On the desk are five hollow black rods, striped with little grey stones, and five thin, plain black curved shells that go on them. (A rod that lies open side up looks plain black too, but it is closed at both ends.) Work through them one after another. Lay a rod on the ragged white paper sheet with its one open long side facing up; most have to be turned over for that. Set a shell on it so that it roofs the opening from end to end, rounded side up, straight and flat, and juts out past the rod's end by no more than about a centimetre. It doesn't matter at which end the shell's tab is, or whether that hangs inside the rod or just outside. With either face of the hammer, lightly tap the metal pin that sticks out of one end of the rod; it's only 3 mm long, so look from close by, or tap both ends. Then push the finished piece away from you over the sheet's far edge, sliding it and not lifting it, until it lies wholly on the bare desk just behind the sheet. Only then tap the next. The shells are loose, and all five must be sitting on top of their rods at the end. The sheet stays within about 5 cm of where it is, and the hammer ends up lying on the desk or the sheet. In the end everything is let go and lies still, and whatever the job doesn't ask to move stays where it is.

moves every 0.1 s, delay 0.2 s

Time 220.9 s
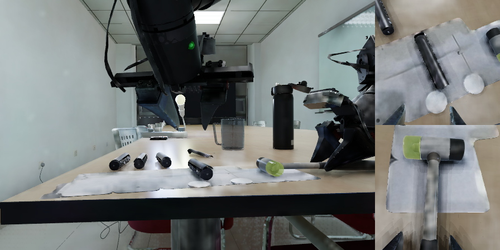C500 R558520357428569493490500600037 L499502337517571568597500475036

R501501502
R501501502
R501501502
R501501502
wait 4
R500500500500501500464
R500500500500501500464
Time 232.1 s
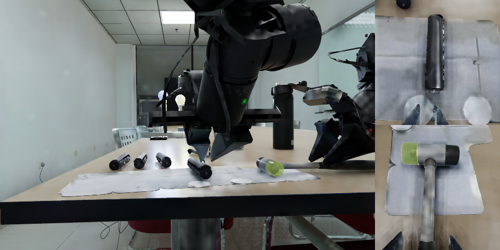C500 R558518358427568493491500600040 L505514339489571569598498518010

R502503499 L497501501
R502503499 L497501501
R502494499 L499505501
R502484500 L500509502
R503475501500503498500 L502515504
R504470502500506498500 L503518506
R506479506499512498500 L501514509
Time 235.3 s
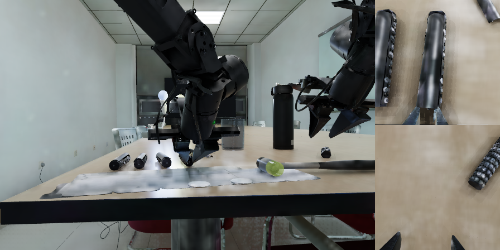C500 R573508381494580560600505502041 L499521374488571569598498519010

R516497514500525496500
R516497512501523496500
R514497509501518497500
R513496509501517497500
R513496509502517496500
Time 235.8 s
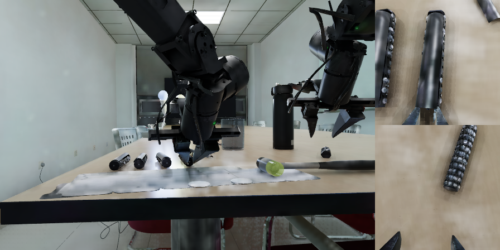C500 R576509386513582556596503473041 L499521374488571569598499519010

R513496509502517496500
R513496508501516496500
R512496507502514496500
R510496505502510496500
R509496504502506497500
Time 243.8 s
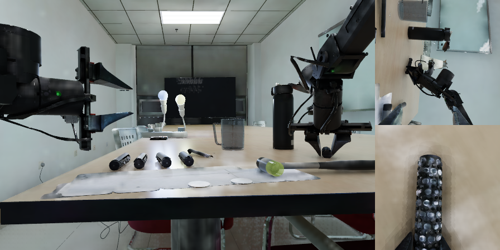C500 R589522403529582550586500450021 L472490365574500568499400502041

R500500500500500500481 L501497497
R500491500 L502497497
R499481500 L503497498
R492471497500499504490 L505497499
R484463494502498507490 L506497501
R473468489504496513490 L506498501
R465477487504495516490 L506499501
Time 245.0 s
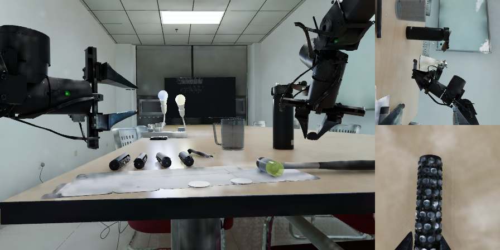C500 R573510396503584553587524457021 L475490367574500567498400501041

R467486489505496516490 L506499501
R472487491504496514490 L505499501
R470486492505496514490 L505499500
R467486489505496516490 L505499501
R471487491504496514490 L505499500
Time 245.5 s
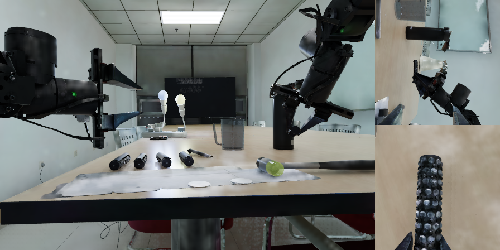C500 R562506391484581557583542463021 L477490368574500567498400501041

R469485492505495515490 L504499500
R467486489505495516490 L505499501
R471487490504496514490 L505498501
R469485491504495515490 L505498500
R467484489505495517490 L506499501
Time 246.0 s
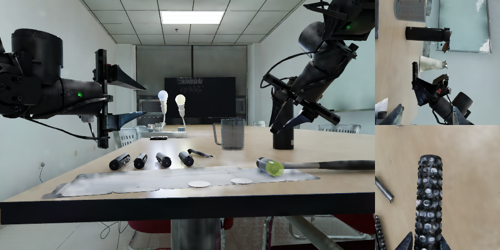C500 R547503385462571559572563471021 L478490370574500567498400501041

R471486490504495514490 L505499500
R470484491505495515490 L505499500
R467484489505495516490 L505499501
R471486490504496514490 L505499500
R470484490504495515490 L505499500
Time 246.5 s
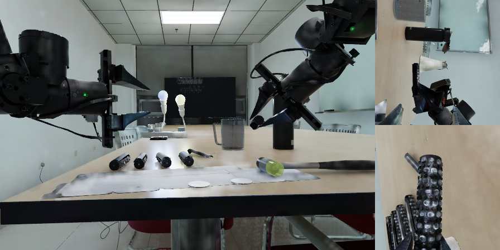C500 R534500380444558560558579479021 L480490371574500567498400501041

R468483489505495517490 L505498501
R472484490505495514490 L504498501
R470483489505495515490 L505499500
R468482488505495517490 L506499501
R472484489504495515490 L505499500
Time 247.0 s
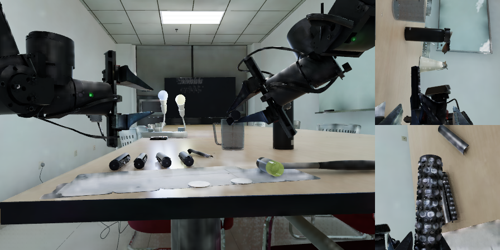C500 R521497375430541558541590486021 L481490372574500568498400502041

R471484489504495515490 L505498500
R470487488504495516490 L505498501
R472489488504495514490 L505498501
R476488490504496513490 L504499500
R480487493503497512490 L504499499
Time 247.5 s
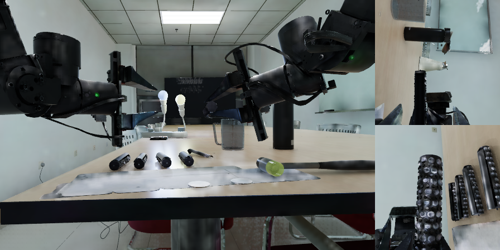C500 R507493369419521554521598493020 L483490374574500568498400502041

R481489493503497510490 L504499499
R485490494502497509490 L504499500
R488493495502498507490 L504499499
R490494496502499506490 L503498499
R491494496502499505490 L504498499
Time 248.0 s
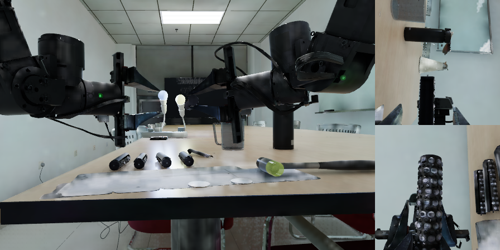C500 R500490367415509552508600496020 L484490374574500567499400502041

R492494496502498505490 L504499500
R493494497502499504490 L504499500
R493495497501499504490 L503499499
R495496498 L503498499
R498497499 L504498499
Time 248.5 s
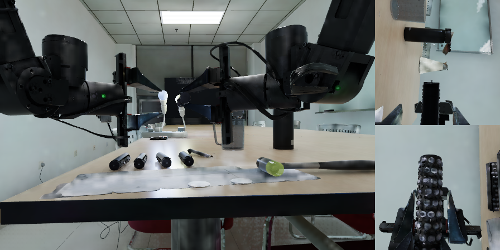C500 R496488365413502549501600499020 L485490375574500568499400502041

R500497500 L503498499
R499498500 L502499498
R499497500 L502499498
R499497500 L502498498
R499497500 L502498498
R500497500 L502498498
R499497500 L501498498
R499498500 L501498498
R499498500 L502498498
R500498500 L502498498
R500498500 L501498498
L501499497
L501498498
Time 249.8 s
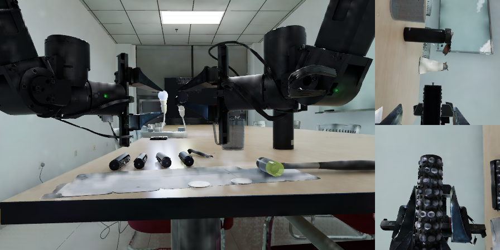C500 R495488364413501549500600499020 L486490375574500568499400502041

L501498498
L502498497
L502498497
L501498498
L501498498
L506498497
L511498497
L515497498
L515498498
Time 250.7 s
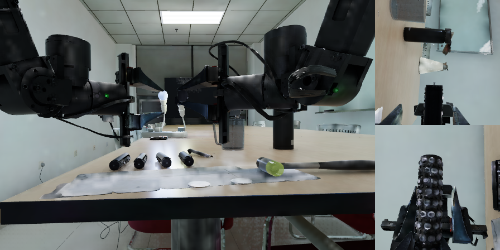C500 R495488365413500549500600499020 L487490375574500567498400502041

L513498498
L511498498
L509498498
L508498498
L509498498501502499500
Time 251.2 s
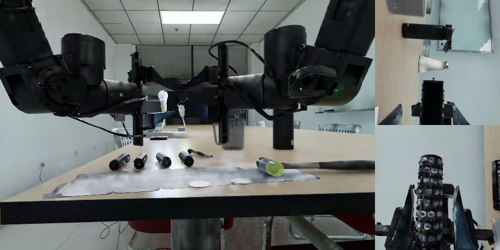C500 R495488364413500549500600499020 L493490375574500567499400502041

L509498498
L507498498
L504497498
L502498498
L501498498
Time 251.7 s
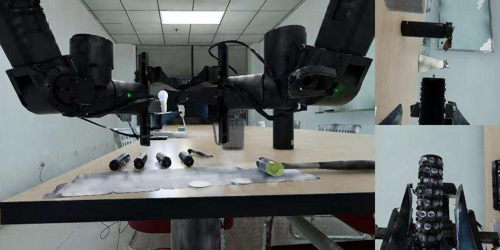C500 R495488364413500549500600499020 L496490375574500567498400502041

L501498498
L501498498
L502498498
L502497498
L501497498
L501497498
L501497498
L502497498
L502497498
L501497498
L501497498501502500460
L501497499501502500460
L501498499501501500473
L501500498500501500481
L501500498500501500481
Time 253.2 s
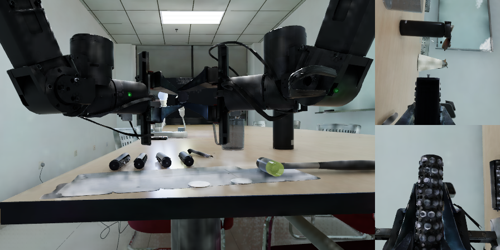C500 R495488365413501549500600498021 L496489375575499567498400501020

L501500498500501500481
R500498500501500500523
R500498500501500500523
R500499500501500500518
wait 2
R500503500
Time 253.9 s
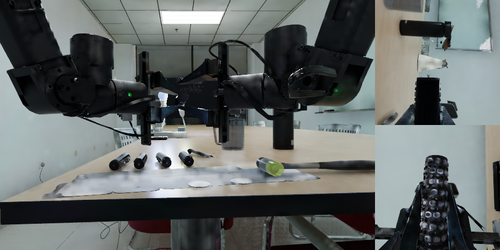C500 R495487365413499549499600500042 L496489375575499567498400501020

R500503500
R508503496
R515503492
R526503490500500497500 L501500499500500502490
R533502490502499495500 L502501499500500504490
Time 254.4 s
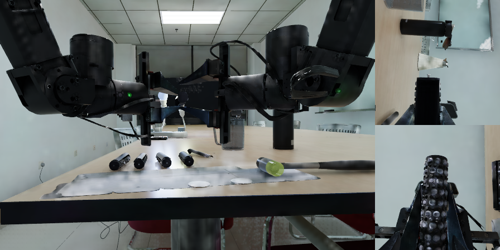C500 R497488364413500549499600499042 L496490375575500566498400501020

R529505500505499489500 L506505496499500511490
R521510509506498485500 L508508495498499516490
R515513515507497482500 L510511494498498520490
R514514517507497480500 L510514494497497522490
R514513519508498479500 L510515494497497523490
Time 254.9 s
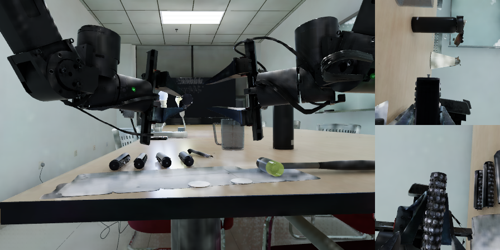C500 R510489365413509549515598508042 L499492372574514566515401504020

R514514518508497479500 L509514494497497523490
R514514518508497480500 L508514494497498524490
R514516518507497480500 L508515494497498524490
R514518518507498479500 L508514493497498524490
R515517519507498479500 L507515493497497524490
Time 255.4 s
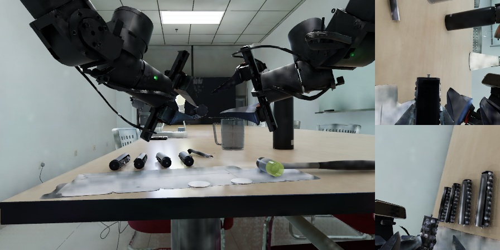C500 R516492375417528548543587524042 L505497368563541565548413508020

R516516519507498479500 L507516493497497524490
R516516519507498480500 L506518493496497525490
R516516518507498480500 L506518493496497525490
R516516518507498480500 L505517492496497524490
R516515519507498479496 L504517492496497524490
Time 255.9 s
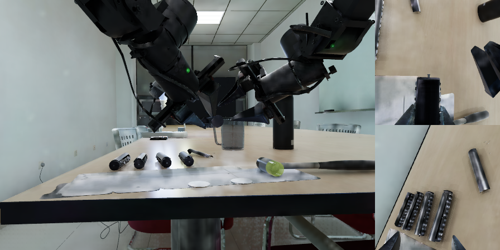C500 R522496386427545551566565537042 L510502365543563565575435513020

R516515519507498479500 L504517492496497525490
R517515518507498480500 L504516492496497525490
R517515518507498480500 L503516491496498526490
R517514518507498480500 L500519492497498523490
R515513517506498481500 L498521494498498520490
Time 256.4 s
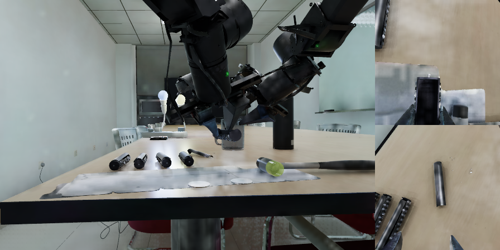C500 R529500396442558557581535547038 L516508361518577561592465517020

R511510510503498487500 L496516497499498513490
R509509507502499490500 L494513499500498508490
R508508506502499491500 L495511501501498504490
R508508506501499492500 L496512501501498503490
R506507504500499493500 L497511501501498503490
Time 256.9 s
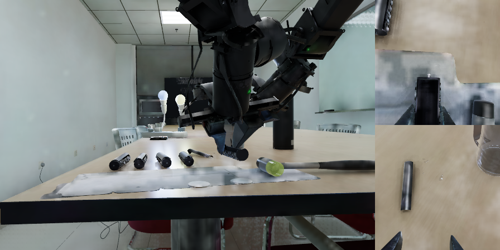C500 R534503403453563561585513552038 L516515359504580560597482517020

R506507503500500494500 L497509501501498503490
R505507501500500495500 L497507501501499503490
R504506502500500495500 L497507502
R505506504501500495500 L497508502
R504506504500499495500 L496509501
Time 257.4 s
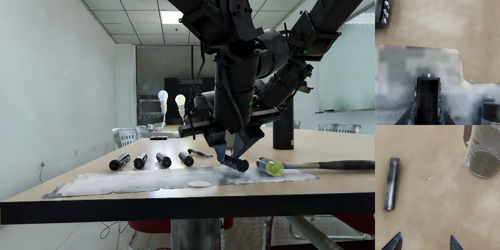C500 R536504405458565563585504553038 L517518359503580559597483518020

R503505502500499497500 L496505501
R502504499 L496502502
R502504497 L496501502
R502504497 L496501501
R502504498 L496501501
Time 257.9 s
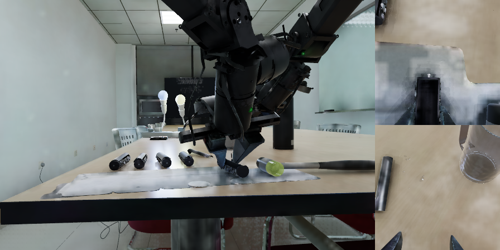C500 R536505407459565564584499554038 L517520359503580559597483518020

R502503498 L496501501
R502503498 L496501502
R502503498 L496501502
R502503498 L496501502
R502503498 L496501501
R501503498 L496501501
R501503498 L497501501
R500502498 L498501501
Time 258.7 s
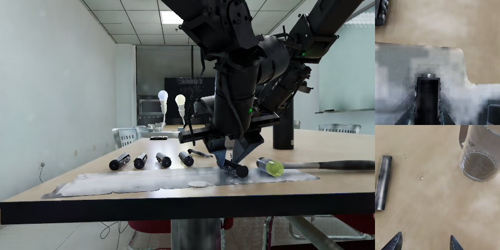C500 R537505406460566564584500554038 L516520359503580560597483518020

R500502499 L498501501
R500502499 L498500501
R500502499 L498499501
R501501499 L497500501
R501501499 L498500500
hold
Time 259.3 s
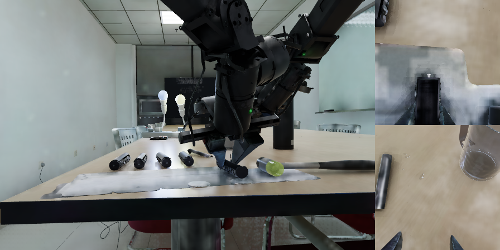C500 R537505406460566564584500554038 L516520359502580560597484518020

hold
hold
L499501500500499500517
L499501500500499500517
L499501500500500500513
hold
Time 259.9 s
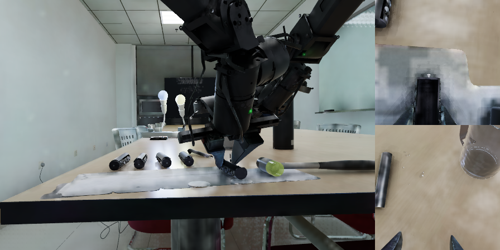C500 R537506406460566563584500554038 L516520359501580560597484519033

hold
hold
hold
R493502499 L500491500
R486504498 L499482500
R473507497 L491474496501503501500
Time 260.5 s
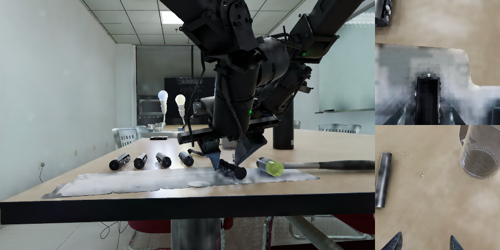C500 R537505406460566563584500554038 L516521359501580560597485519035

R464510496 L482468492502506502500
R473509497 L486477494502505502500
R477508498 L481487492503507502500
R477507498 L472495488504510504500
R477508498 L470492488505511504500
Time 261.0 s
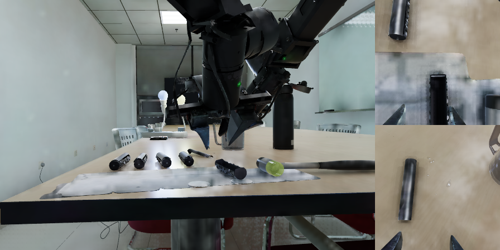C500 R523508404459566562583499555038 L509511355503579561598487512035

R478506498 L472489490506512502500
R483504499 L471492488505513502500
R489503501 L470493487504513503500
R493500502 L474494488504512503505
R496499501 L479495490504511502505
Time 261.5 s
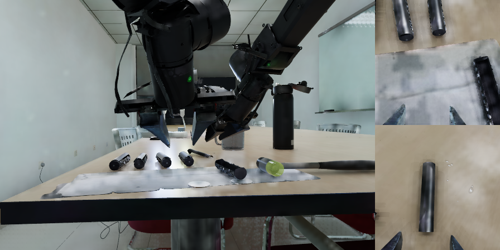C500 R516511403460567562584499554038 L494509349508575565600493496035

R499499501 L483496491503510501500
L487496493503508501500
L491496495502507501500
L495498497501505500500
L496498497501504500500
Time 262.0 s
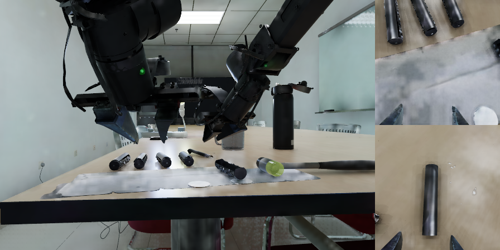C500 R515511403460567563584499554038 L483507345514573567599497483039

L496499497501504500500
L496498497501504500500
L496498497501504499500
L496498497501504499500
L497499497501504500500
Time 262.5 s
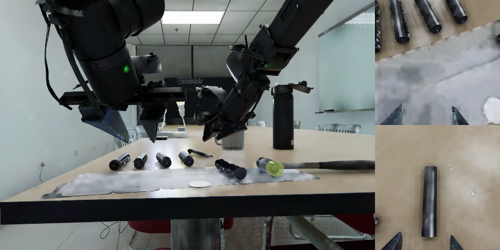C500 R515511404460566563584499554038 L479507343516571568598499478039

L500499498
hold
L502499500
L502499500
L502499500
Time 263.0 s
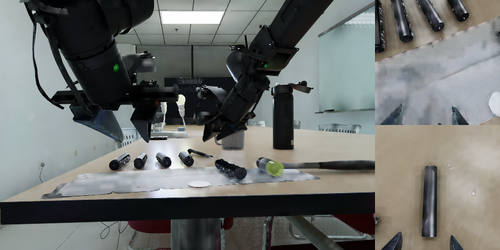C500 R515511404460566563584499554038 L478507342517571568597500475039

L502499500
hold
hold
L502499500
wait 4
R497502504
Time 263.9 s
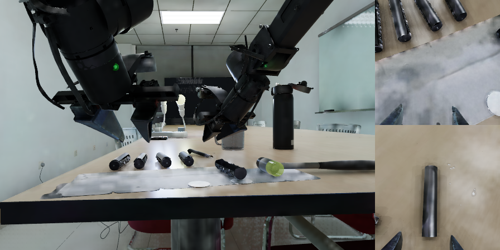C500 R515511404460566563584499554038 L478507342518571568597499475039

R494503508
R489507515
R487510519
R492509512
R493510510498499499500
R493508512
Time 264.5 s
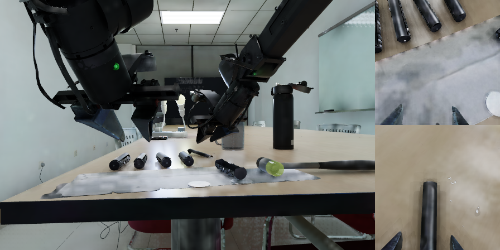C500 R510514410460566564584499554038 L478507342518571568597499475039

R492510511
R495508505
R497507503
R498507503
R498509503
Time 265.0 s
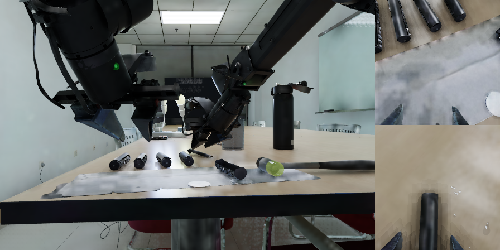C500 R508517414460566563584499554038 L478507342518571568597499475039

R498509503
R498505503
R499504503
R500505502
R500504501
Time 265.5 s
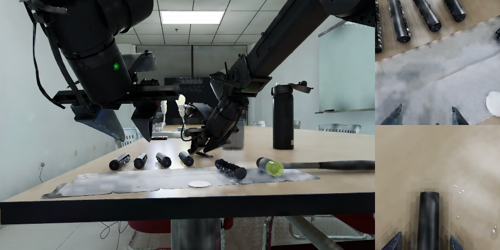C500 R507521415460567562584499555038 L478507342518571568597499475039

R500503501
R500502500
hold
hold
hold
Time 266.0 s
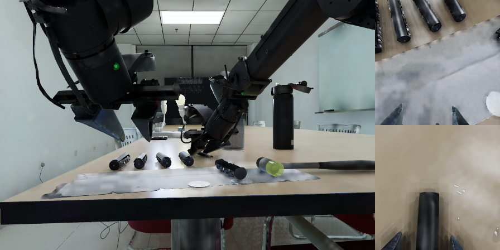C500 R507522416460567563584499555038 L478507342518571568597499475039

hold
R500501501500499500462
R500501500500499500462
R500500500500499500476
R500500500500499500484
R500500500500499500484
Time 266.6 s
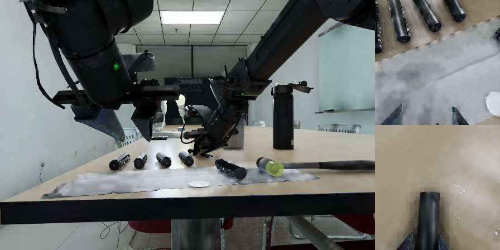C500 R507522416460567563584499555018 L478507342518571568597499475039

R500500500500499500484
R500491499
R501481499
R504472488499502500490
R507465478499504501490
R510472471499506501490
R511486467499507501490
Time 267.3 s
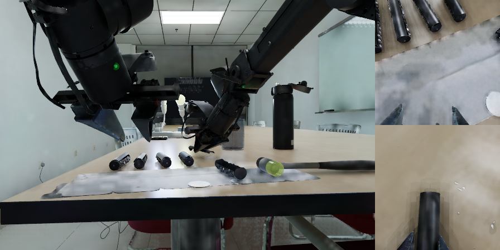C500 R508516411461568562584500554018 L478507342518571568597499475039

R512495465499508500490
R507494480500506501490
R507491481501506501490
R511494473500507501490
R513495466499508501490
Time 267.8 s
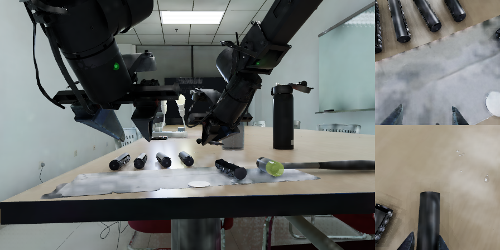C500 R512513397465570563588502547018 L478507342518571568597499475039

R507493479500505501490
R508494479500506501490
R511497472500507500490
R513497466499508500490
R508495479500506501490
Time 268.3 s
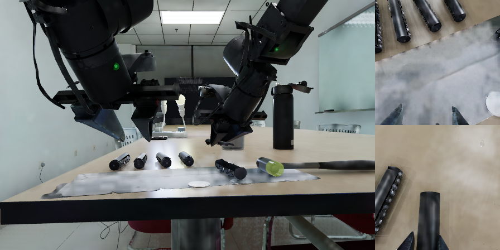C500 R517513382472572563592502539018 L478507342518571568597499475039

R509495478500506501490
R511498471499507501490
R513498465498508500490
R509497478499506500490
R509498480499506500490
